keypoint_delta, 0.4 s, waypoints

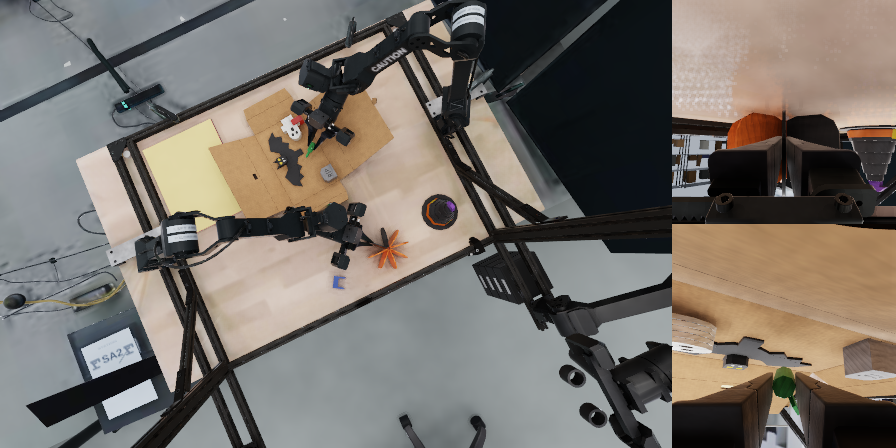R -71 824 307, -44 64 -62, 83 4 -56, 15. L 90 838 20, 84 47 -27, 31 1 95, 3. Camera 871, -1 100 9, 100 1 0

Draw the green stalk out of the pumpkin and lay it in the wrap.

R500509500512500492487499508 L486501486501500506505500514
